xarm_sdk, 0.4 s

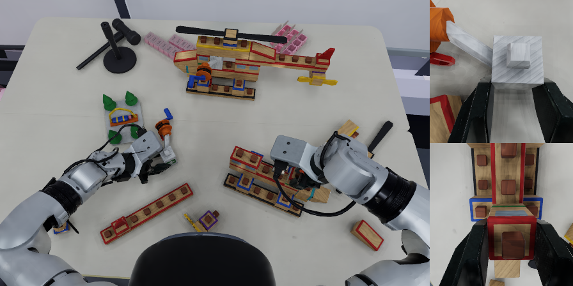R 256 -171 111, 9 21 -97, 92 -39 0, 31. L 325 124 21, 36 -61 -71, -86 -51 0, 31. Camera 63 -5 700, 42 1 -91, 1 -100 0
right.set_servo_cartesian([256.0, -171.2, 111.4, 179.9, -13.1, 66.8])
right.set_gripper_position(325)
left.set_servo_cartesian([325.1, 123.9, 21.4, -179.9, -44.9, -59.5])
left.set_gripper_position(324)

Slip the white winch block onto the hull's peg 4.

right.set_servo_cartesian([256.6, -170.5, 116.2, 179.6, -13.2, 66.9])
right.set_gripper_position(511)
left.set_servo_cartesian([322.3, 120.5, 43.7, -180.5, -44.5, -59.4])
left.set_gripper_position(0)
